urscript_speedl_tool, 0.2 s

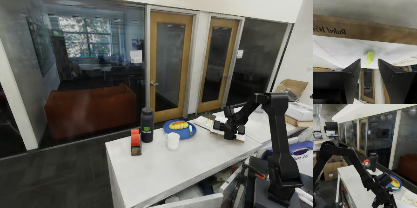R 499 563 889, 26 69 67, -93 0 36, 34. Camera 622, 1 39 92, 100 -3 0

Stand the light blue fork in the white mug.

speedl(in_tool([-0.035, 0.003, -0.055, -0.01, 0.00, 0.00]), a=5)
rq_move(155)
